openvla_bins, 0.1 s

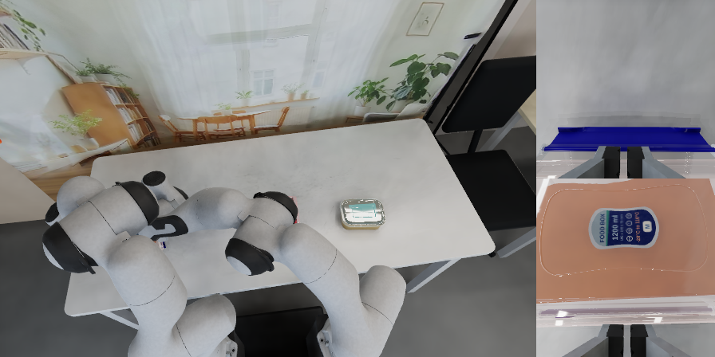R -412 173 1222, -20 62 76, -35 -77 53, 5. L -564 229 1188, 24 47 85, -36 -77 53, 5. Camera 1182, -2 -55 -83

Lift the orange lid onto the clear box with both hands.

130 127 128 128 128 128 19 126 129 127 128 128 128 20
